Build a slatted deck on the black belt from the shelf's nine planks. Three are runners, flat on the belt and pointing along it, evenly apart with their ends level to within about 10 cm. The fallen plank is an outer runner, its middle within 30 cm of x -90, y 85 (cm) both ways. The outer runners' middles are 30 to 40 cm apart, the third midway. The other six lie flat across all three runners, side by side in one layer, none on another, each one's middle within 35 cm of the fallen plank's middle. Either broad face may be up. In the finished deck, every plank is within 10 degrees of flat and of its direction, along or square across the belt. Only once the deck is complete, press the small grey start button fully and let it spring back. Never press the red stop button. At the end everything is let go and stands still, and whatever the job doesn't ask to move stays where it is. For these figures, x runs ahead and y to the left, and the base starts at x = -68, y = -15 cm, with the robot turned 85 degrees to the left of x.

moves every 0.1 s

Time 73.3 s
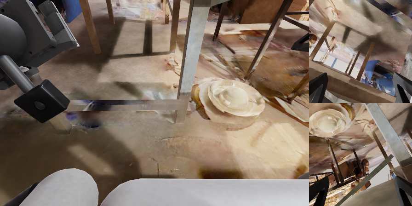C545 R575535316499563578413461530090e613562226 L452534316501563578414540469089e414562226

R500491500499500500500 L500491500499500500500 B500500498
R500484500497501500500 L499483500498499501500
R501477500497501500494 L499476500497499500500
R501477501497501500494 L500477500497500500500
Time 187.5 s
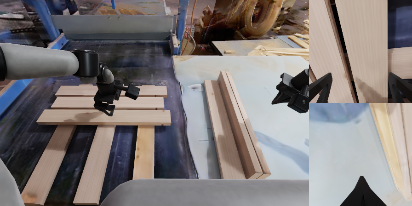C545 R608596344479596518417473549000e614514262 L462607348501600508483508402077e425514275

L535496494498514499500
L536496493498514499500
L536496495499515500500
L535496494499514500500
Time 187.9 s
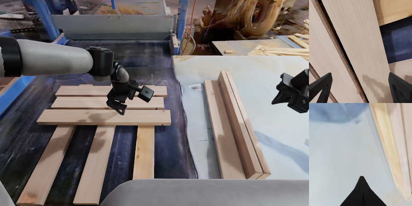C545 R608596344479596518417473549000e614514262 L475606348502600508465508407077e428514278

L536496493498514500500
L536496494498516500500
L534496495498514499500
L533496495498514499505
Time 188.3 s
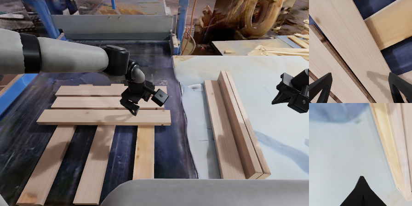C545 R608596344479596518417473549000e614514262 L488605346504600505448506415078e432514283

L535494496499515500505
L531494497500513500500
L532494497500513500500
L533494498499515500500
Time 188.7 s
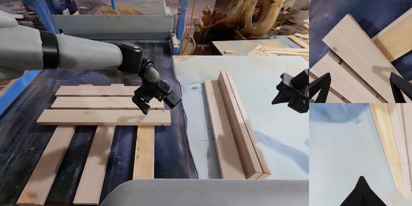C545 R608596344479596518417473549000e614514262 L500603345505600504433506426081e436515287

L531495498499513500500
L532495497499513500500
L533496496499515500500
L531495497500513499500
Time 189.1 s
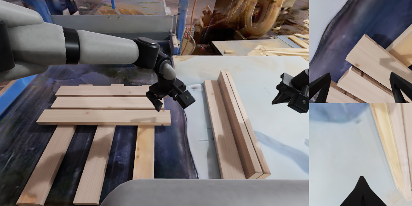C545 R608596344479596518417473549000e614514262 L513601345506600504420507441081e442517292

L531496495499513499500
L532497496499514500500
L531496497500513500500
L532496495499514500500
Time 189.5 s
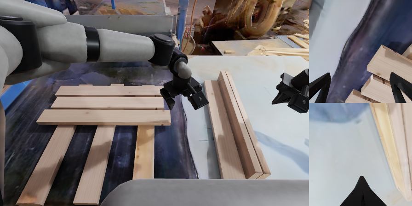C545 R608596344479596518417473549000e614514262 L525599345508600503410508456081e449519297

L533496496499515500500
L530496497500512499500
L532496495500513499500
L533497496499515500500
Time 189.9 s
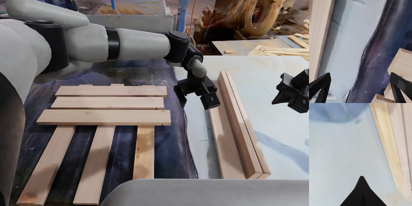C545 R608596344479596518417473549000e614514262 L537598344509600501404509473081e457522301

L530496496499513500500
L532496494500513500505
L534496496500515500505
L531496496500513499500
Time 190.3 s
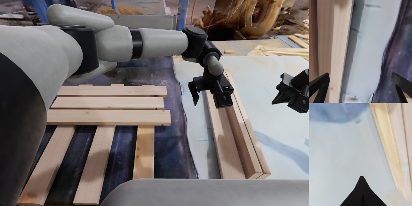C545 R608596344479596518417473549000e614514262 L550596344510599500401510492084e467525304

L529500495500512499500
L526504496500511500500
L524504497500509500500
L520503495500508500500
